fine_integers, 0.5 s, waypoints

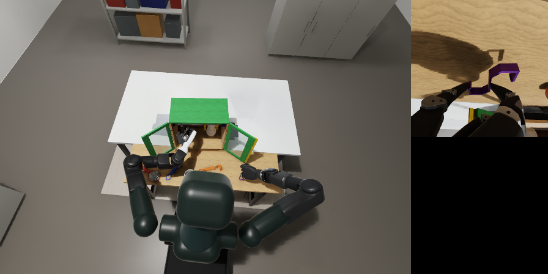R 382 -256 33, 50 10 -86, -20 98 0, 30, tips 21 68 204, 17 119 202, 3 69 135, -20 76 137, -43 84 138. L 565 155 201, 84 53 -12, 52 -85 -9, 17, tips 7 92 184, 9 132 180, 20 97 133, 42 104 129, 65 111 125. Camera -82 -16 1277, 49 2 -87, 9 -100 2
38176,-25631,3287,-2691,25944,676,2972,2109,6805,20397,1677,11866,20211,337,6874,13468,-2022,7636,13680,-4308,8441,13800,56482,15496,20113,-20216,-4831,-17400,1730,678,9198,18354,946,13211,17964,1959,9685,13263,4188,10379,12898,6466,11079,12534

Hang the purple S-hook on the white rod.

38022,-25731,3129,-2734,25878,694,0,2110,6811,20396,1677,11855,20210,337,6874,13468,-2022,7636,13680,-4307,8442,13795,56668,15080,19691,-20228,-4655,-17514,0,662,9157,18366,947,13219,17967,1959,9685,13263,4188,10379,12898,6464,11077,12528
